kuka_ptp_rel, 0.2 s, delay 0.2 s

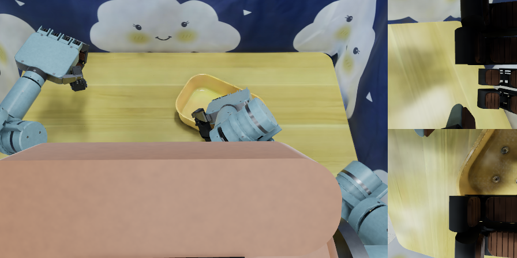R joints 139 -107 -129 -74 -20 91 19, 375 -122 65, -60 -27 -76, -75 52 41, 145, tips -77 -43 123, -129 -208 86, -99 -215 88, -14 -82 62, 5 -92 53. L joints -31 104 -118 121 -12 -87 32, 507 273 166, 2 16 -99, 100 8 3, 20, tips -72 82 101, -70 109 105, -48 122 106, -12 82 60, 8 91 52. Camera 8 -14 846, 44 -2 -90, -1 -100 1

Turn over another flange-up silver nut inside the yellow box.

R: PTP_REL {A1 -0.66, A2 1.01, A3 -0.08, A4 -1.58, A5 0.83, A6 -0.08, A7 -0.96}
R: SET_index({index_x 0.5, index_y 0.7, index_z 0.9})
L: GRIP(21.5)
